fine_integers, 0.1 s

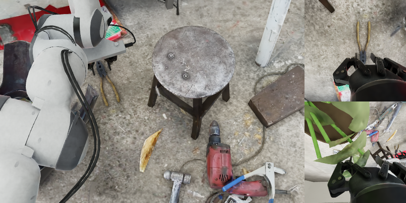R 346 -355 396, 47 3 -88, -1 100 3, 88. L 705 300 35, -15 -9 -98, -55 84 1, 55. Camera 124 -22 1102, 42 10 -90, 23 -97 0
34553,-35526,39617,-69,26525,463,8760,70471,30028,3540,8517,-28430,651,5518

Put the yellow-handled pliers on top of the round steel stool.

34553,-35529,39620,-69,26525,461,8760,70624,30042,1863,8614,-28375,784,5555
